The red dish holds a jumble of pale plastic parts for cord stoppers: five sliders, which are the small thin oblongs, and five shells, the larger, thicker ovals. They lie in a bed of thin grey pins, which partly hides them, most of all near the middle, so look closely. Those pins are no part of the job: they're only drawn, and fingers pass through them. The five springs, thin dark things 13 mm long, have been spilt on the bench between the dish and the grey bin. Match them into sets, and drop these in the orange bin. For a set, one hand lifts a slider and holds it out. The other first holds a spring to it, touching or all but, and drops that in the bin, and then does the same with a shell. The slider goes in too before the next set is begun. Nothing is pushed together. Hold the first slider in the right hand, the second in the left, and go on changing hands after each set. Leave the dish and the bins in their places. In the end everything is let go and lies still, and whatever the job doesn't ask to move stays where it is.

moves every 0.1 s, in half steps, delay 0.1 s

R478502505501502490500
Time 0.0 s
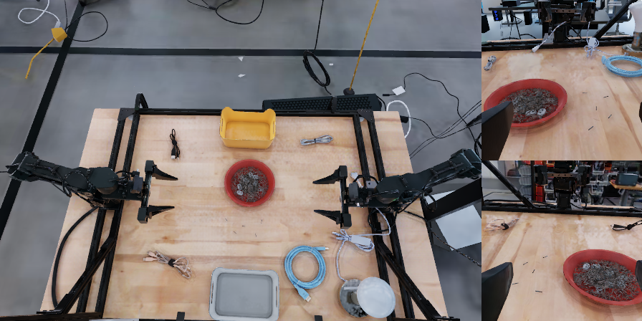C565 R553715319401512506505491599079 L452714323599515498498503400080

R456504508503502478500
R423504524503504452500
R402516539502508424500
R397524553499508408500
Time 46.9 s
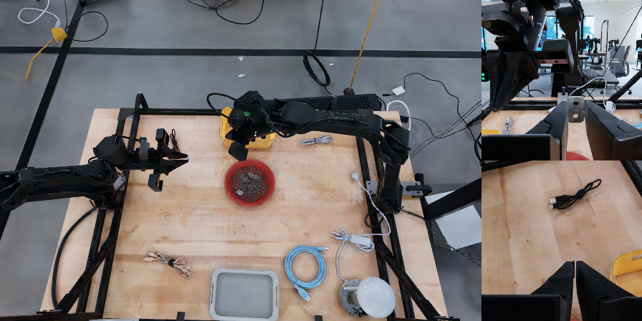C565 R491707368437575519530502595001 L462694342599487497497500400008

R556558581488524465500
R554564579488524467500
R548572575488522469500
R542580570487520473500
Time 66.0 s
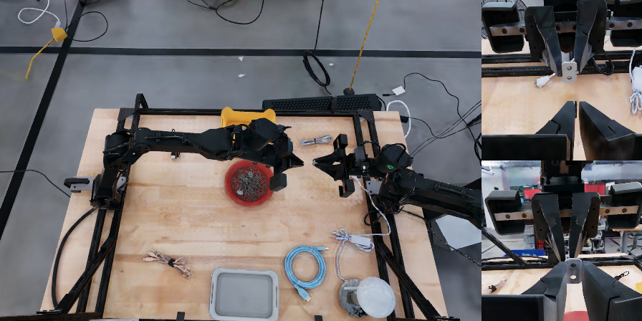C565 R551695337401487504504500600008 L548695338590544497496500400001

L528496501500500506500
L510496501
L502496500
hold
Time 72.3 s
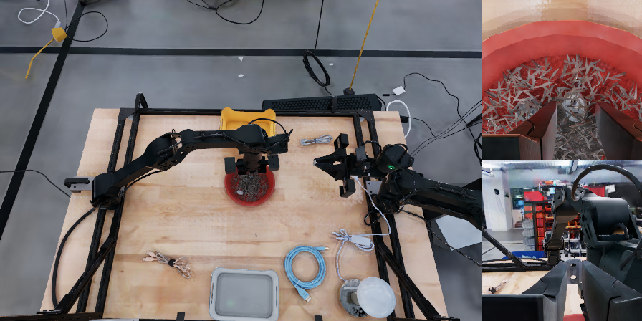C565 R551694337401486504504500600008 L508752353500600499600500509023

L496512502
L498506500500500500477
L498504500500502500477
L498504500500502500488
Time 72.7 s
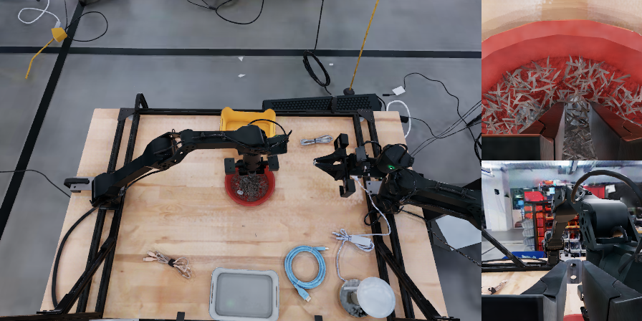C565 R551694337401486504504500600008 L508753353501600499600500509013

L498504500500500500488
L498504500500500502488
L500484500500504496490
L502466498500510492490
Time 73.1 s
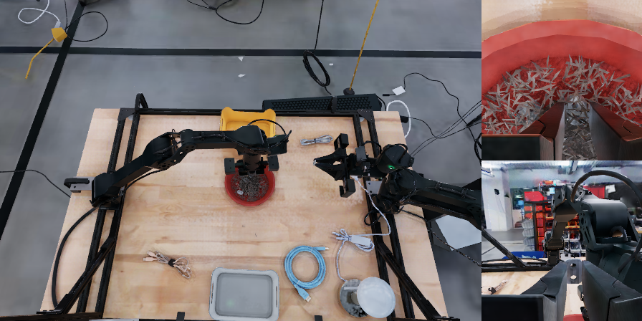C565 R551694337401486504504500600008 L507752353502600499600499507013

L512428493507532478490
L523398487512554465490
L533392480518570455490
L537398480525574451490
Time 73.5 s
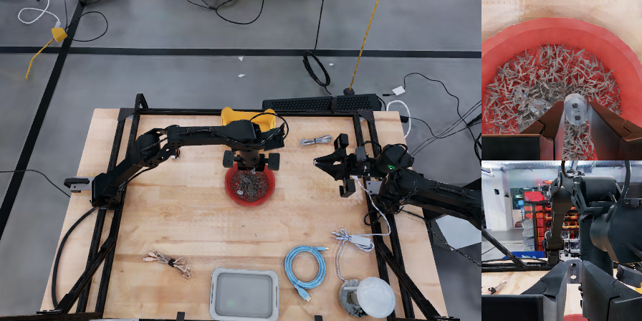C565 R551694337401486504504500600008 L513734351526596502592476469013

L539406476533576450490
L543408476537574448490
L545414474543572448490
L549414475547568448490
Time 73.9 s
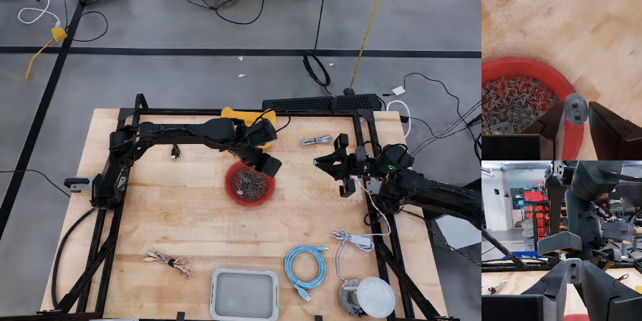C565 R551694337401486504504500600008 L522716346560580502551464422013

L558414473553562449490
L562414471557558449490
L576418470557550451490
L588424471555544453490
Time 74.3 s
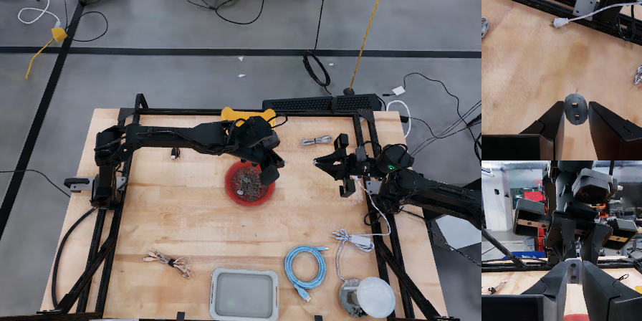C565 R551694337401486504504500600008 L537700341584555499506489401013

L583448478536526466490
L571472488517512479490
L544488496502504496490
L524494499500500506490
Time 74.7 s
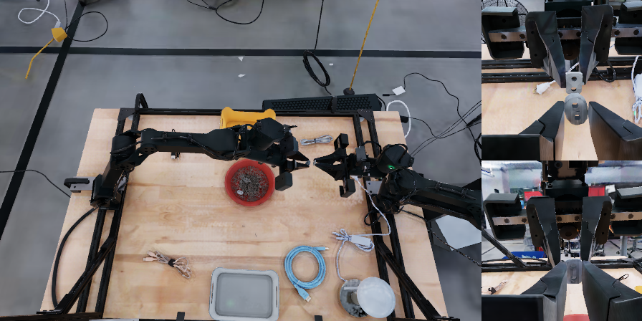C565 R551694337401486504504500600008 L549696338590544497496500400013

L508496498
hold
hold
hold
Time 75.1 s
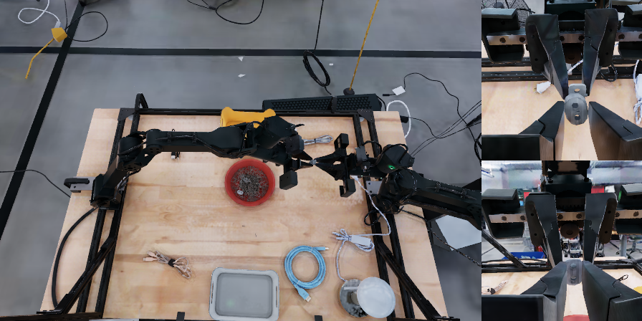C565 R551694337401486504504500600008 L549696338588547497497500400013

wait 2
L482500507500498496490
L461502516500496494490
L431514550499488510490
L408524581499482526490
L401532601496474536490
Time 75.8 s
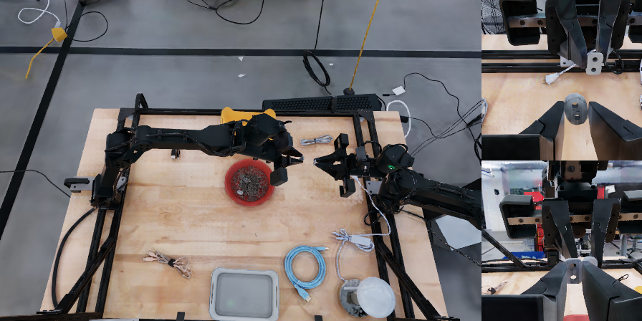C565 R551694337401486504504500600008 L535699350583556504506499400013

L404542605494472538490
L410546609492470540490
L414554612490468544490
L418562608488468543490
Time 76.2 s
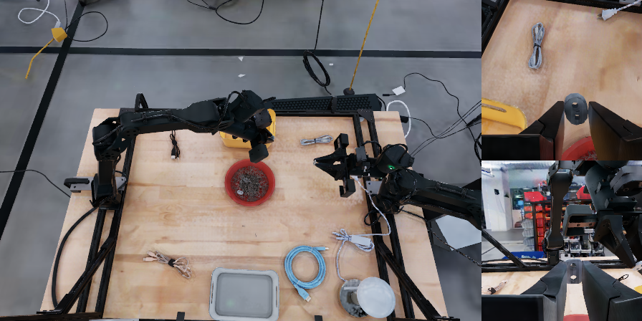C565 R551694337401486504504500600008 L517709371561577516527498404013

L422566608488468541490
L428578602488470537490
L435586599488470533490
L448602583489476525490
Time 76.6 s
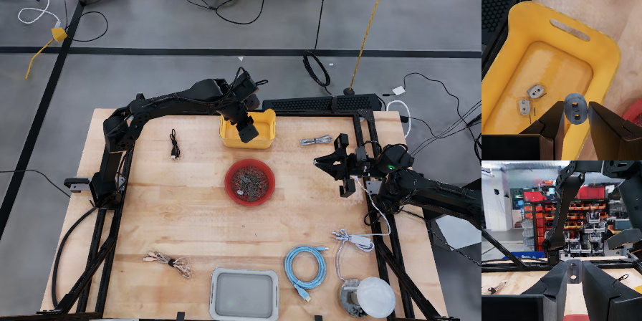C565 R551694337401486504504500600008 L502725392536591519547500412013

L458610568491480518490
L478590539496488508490
L491566518
L500530502
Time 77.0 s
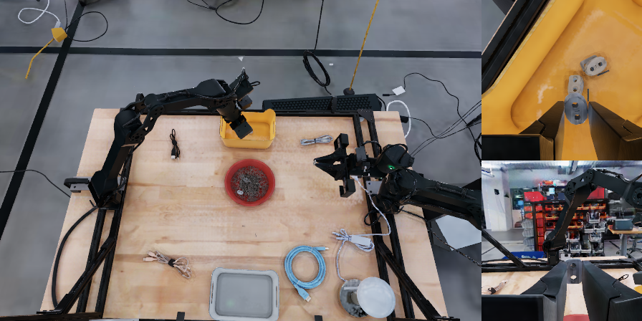C565 R551694337401486504504500600008 L498742399530594518553500415013

L500508502
hold
L502496500
L500496500
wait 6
L500478496502502500514
L502456492500502500512
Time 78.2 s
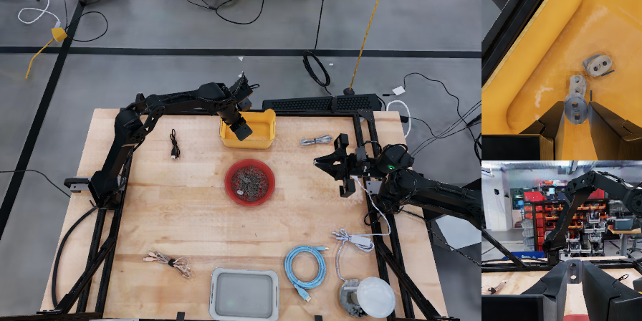C565 R551694337401486504504500600008 L498740398530594518553500415019

L511434452502516502510
L517424415504530502500
R501500518500508498493 L520450381508550506500
R504502540498516498493 L523476369509564511500
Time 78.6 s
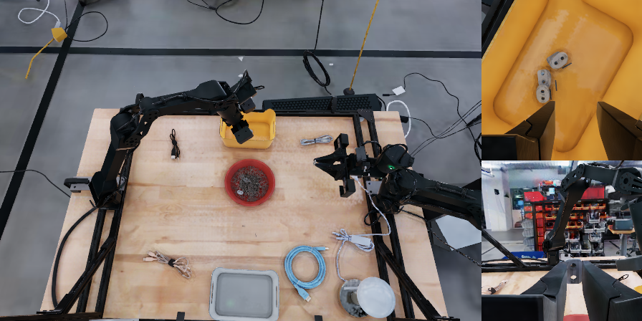C565 R551694337401487505505500600008 L501728384531594515536503407024

R502504578495532484493 L521506367507574522500
R500504606489544471493 L521520369504578530500
R487512624482546457493 L521536375502578532500
R475518625476544453493 L519548377500576534500
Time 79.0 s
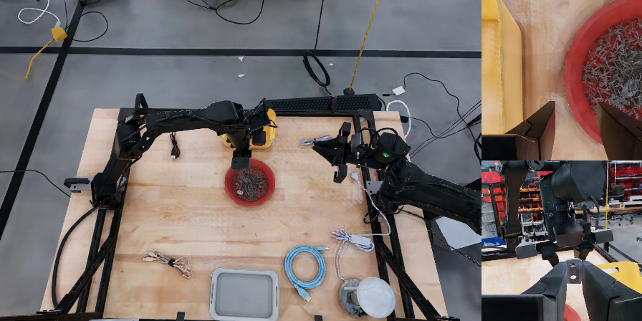C565 R549696360407511535535504593008 L506733355516599503475507403024

R456524620471536446493 L516568389500564530500
R444532611467530442493 L513584399501552526500
R431540598465520442493 L509578438499528518500
R423548590465514440493 L506560470499512510500
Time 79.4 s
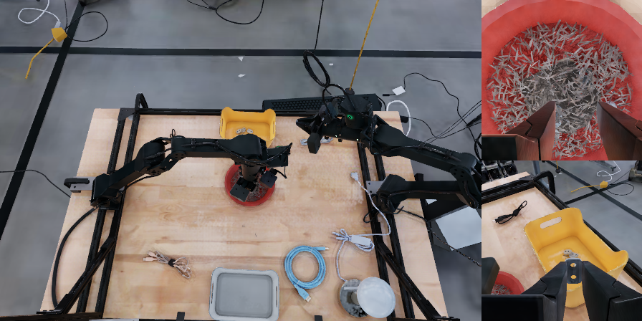C565 R537705382429556542554506584008 L508747337500600499446499416024

R416560576465508440493 L502530496
R410564565465506442493 L502510500
R413580551469502448493
R417590546472500452493
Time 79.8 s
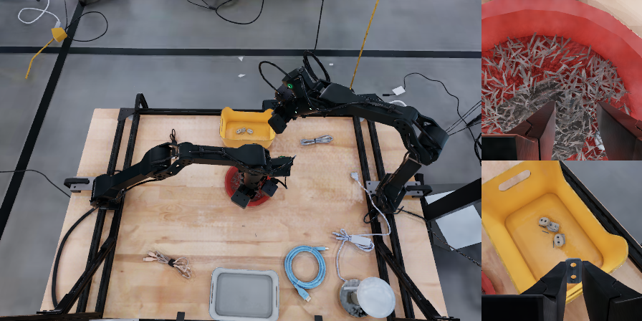C565 R522717393455584529558503581008 L508750337500600499446499416024

R432606530482498465493
R445610521489498477493
R469586512495500490493
R486554505
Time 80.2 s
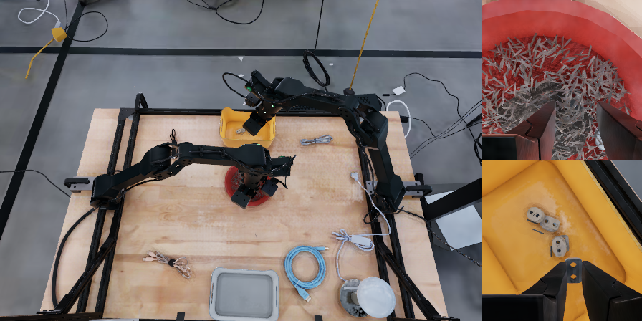C565 R511738397472594519557500582008 L508750337500600499446499416024

R498524504500500500514
R500512502500500500511
R500502500500500500509
hold
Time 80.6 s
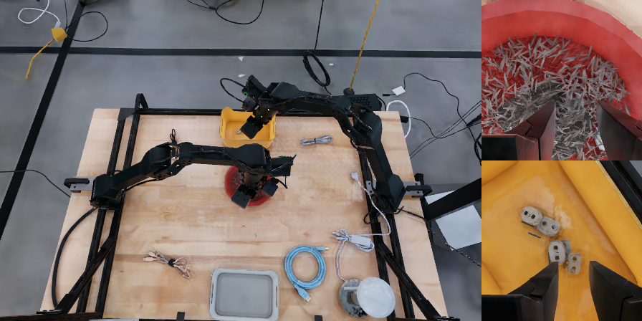C565 R511741398472594520558500582018 L508750337500600499446499416024

hold
hold
hold
L498506500
L498516500
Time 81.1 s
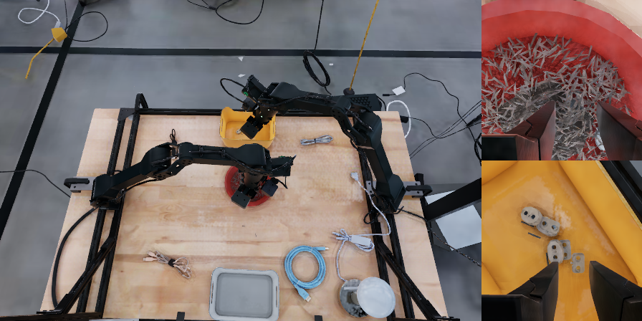C565 R511741398472594520558500582018 L508751337499600499446499416024

L498518502
L502514502
L500510500
L498510498
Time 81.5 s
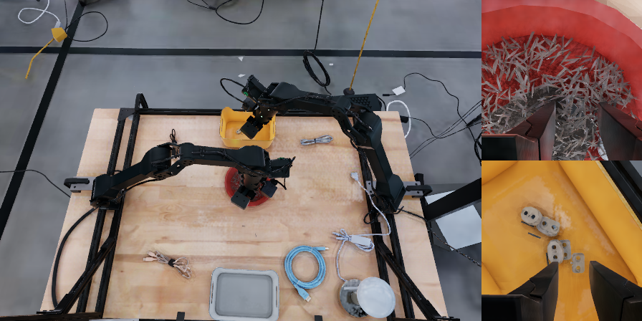C565 R511741398472594520558500582018 L508753337500600499447499415024

L498506500500500500476
L498506500500500502476
L498506500500500502487
L500504500498500500493
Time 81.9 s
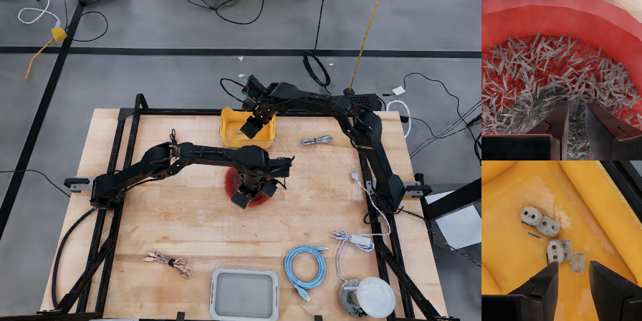C565 R511741398472594520558500582018 L509753338501600500447500415008

L498506498498500502493
L496506498500500502493
L496484498
L494464500
